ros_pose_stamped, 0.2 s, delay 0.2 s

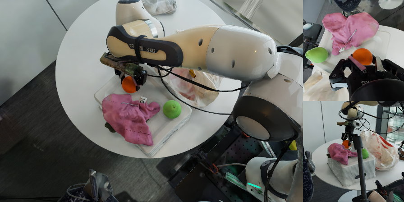R 635 181 193, -34 37 -87, 91 36 -20, 70. Camera 360 308 1006, 20 -18 -96, -66 -75 0
pose: {position: {x: 0.6349, y: 0.1814, z: 0.1926}, orientation: {x: -0.563, y: -0.785, z: -0.052, w: 0.253}}
gripper: {position: 0.0698}

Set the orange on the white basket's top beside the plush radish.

pose: {position: {x: 0.6439, y: 0.2034, z: 0.1863}, orientation: {x: -0.511, y: -0.796, z: -0.105, w: 0.308}}
gripper: {position: 0.0294}
